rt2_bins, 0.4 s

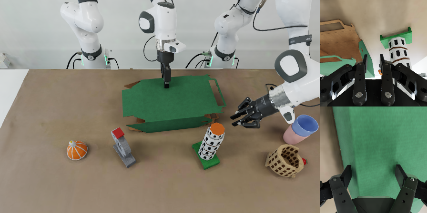R 367 22 113, 38 1 -92, 92 10 38, 76. L 594 294 144, -1 -64 -77, 100 -4 2, 29. Camera 1045 -31 878, -58 3 -81, 2 100 2

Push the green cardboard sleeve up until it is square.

0 128 128 128 128 128 128 37 101 130 84 118 143 148 167
